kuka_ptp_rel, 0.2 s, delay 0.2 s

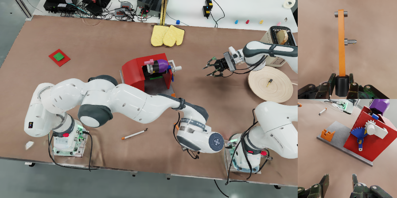R joints -70 59 70 -134 3 138 -140, 444 -300 118, -23 83 -50, 74 49 46, 43. L joints -86 50 -17 -73 25 112 -141, -36 -189 80, 18 10 -98, 55 -83 1, 26. Camera -283 28 1110, 44 3 -90, 9 -100 1

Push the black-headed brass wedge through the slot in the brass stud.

R: PTP_REL {A1 -1.80, A2 -2.47, A3 0.29, A4 0.95, A5 -1.58, A6 -2.87, A7 -0.04}
R: GRIP(44.2)
L: PTP_REL {A1 -0.07, A2 0.04, A3 0.05, A4 0.09, A5 -0.01, A6 -0.03, A7 0.00}
L: GRIP(0.0)
